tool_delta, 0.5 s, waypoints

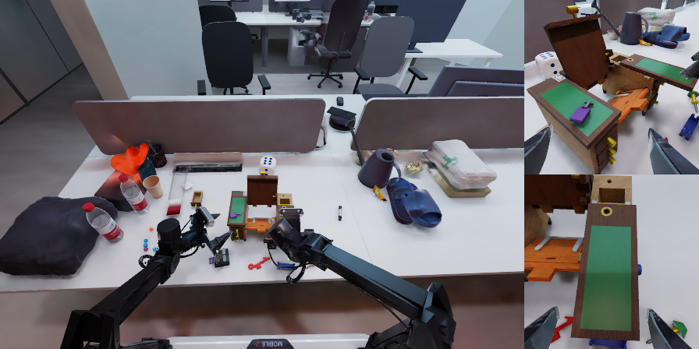R 96 697 386, 0 73 68, 100 -1 1, 74. L -128 682 415, 77 21 61, 62 2 -79, 83. Camera 865, 1 72 69, 100 -1 0

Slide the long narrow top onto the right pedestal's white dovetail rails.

R475500475514459498463 L500500500500500500501
